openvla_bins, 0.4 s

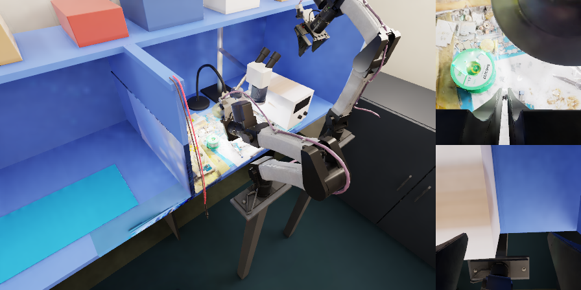R 394 -420 1012, -30 34 89, 81 -41 43, 87. L 37 -55 949, -40 -22 89, 87 -40 29, 5. Camera 713, 0 -72 -70

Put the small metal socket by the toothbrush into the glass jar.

128 128 128 128 128 128 255 91 142 108 105 116 121 0
